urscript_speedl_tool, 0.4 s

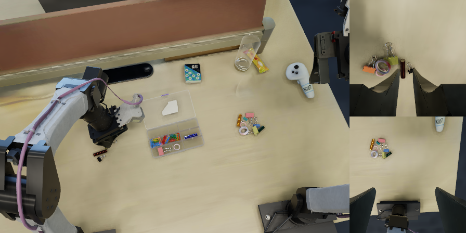R 355 551 328, -6 90 44, 99 0 13, 87. L -200 806 251, 29 95 -13, 34 -23 -91, 19. Camera 868, 0 92 38, 100 0 0

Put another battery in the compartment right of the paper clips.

speedl(in_tool([0.000, 0.000, 0.000, 0.00, 0.00, 0.00]), a=5) # right
rq_move(0) # right
speedl(in_tool([-0.077, -0.017, -0.005, -0.04, -0.01, -0.02]), a=5) # left
rq_move(199) # left
